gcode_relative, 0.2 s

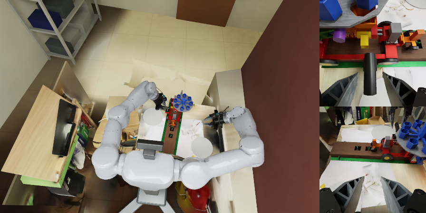R 389 -322 193, 6 70 -71, 100 -7 1, 26. L 523 -33 93, -6 -49 -87, -99 10 1, 39. Camera -155 -47 1355, 48 3 -88, 10 -99 2

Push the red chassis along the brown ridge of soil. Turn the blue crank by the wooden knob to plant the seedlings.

T1 G91 G1 X0.0 Y0.0 Z0.0 A0.0 B0.0 C0.0 S26.8
T2 G91 G1 X-3.1 Y17.7 Z25.3 A0.0 B0.0 C0.0 S40.1
